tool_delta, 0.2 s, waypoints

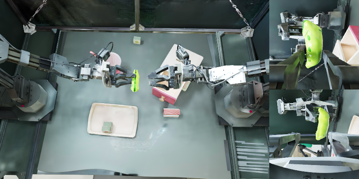R 51 689 323, -99 12 1, 12 99 3, 56. L -17 721 344, 100 3 -5, -3 100 -1, 31. Camera 955, -1 92 38, 100 1 0

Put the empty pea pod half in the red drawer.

R508519520513502505501 L497499491501498500469
